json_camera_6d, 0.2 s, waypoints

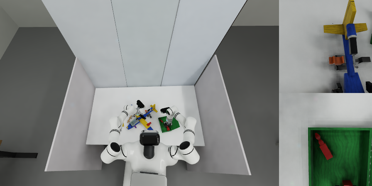R 286 343 1495, 5 60 80, 98 -19 8, 24. L 40 243 1527, 40 36 84, 57 62 -54, 55. Camera 1522, -2 -46 -89
{"right": {"position": [0.286, 0.343, 1.495], "rotation": [-0.201, -0.775, 0.600, 0.978, -0.191, 0.082], "gripper": 0.024}, "left": {"position": [0.040, 0.243, 1.527], "rotation": [0.714, -0.699, -0.039, 0.573, 0.616, -0.541], "gripper": 0.055}}

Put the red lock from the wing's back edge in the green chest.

{"right": {"position": [0.285, 0.340, 1.489], "rotation": [-0.199, -0.775, 0.600, 0.979, -0.190, 0.078], "gripper": 0.023}, "left": {"position": [0.039, 0.242, 1.526], "rotation": [0.713, -0.700, -0.040, 0.573, 0.615, -0.542], "gripper": 0.056}}
